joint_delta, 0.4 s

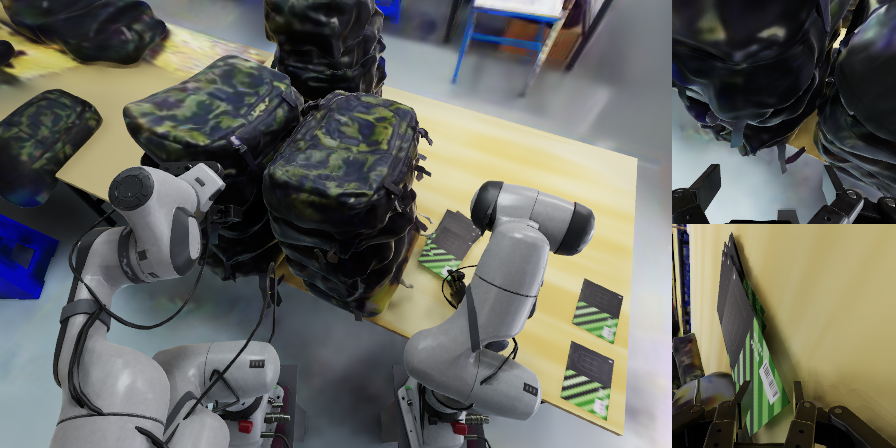R joints -21 48 -12 -147 144 107 -92, 402 -397 37, 83 8 -56, -55 -6 -83, 40. L joints 4 -63 6 -162 1 125 7, 345 298 520, 44 -3 -90, 0 -100 3, 88. Camera -126 1 1250, 53 1 -85, 1 -100 -1

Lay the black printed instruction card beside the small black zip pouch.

R504499503503501514509501 L500500500500500500500501
